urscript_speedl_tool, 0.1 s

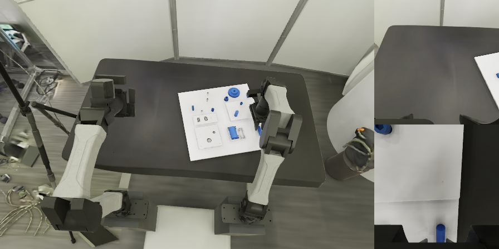R 342 901 460, 1 100 -2, 99 -1 13, 28. L -245 702 444, 3 66 75, 100 1 -5, 73. Camera 934, 0 88 47, 100 0 0

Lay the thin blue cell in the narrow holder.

speedl(in_tool([-0.004, 0.002, 0.006, 0.01, -0.02, 0.00]), a=5) # right
rq_move(159) # right
speedl(in_tool([0.000, 0.000, 0.000, 0.00, 0.00, 0.00]), a=5) # left
rq_move(4) # left
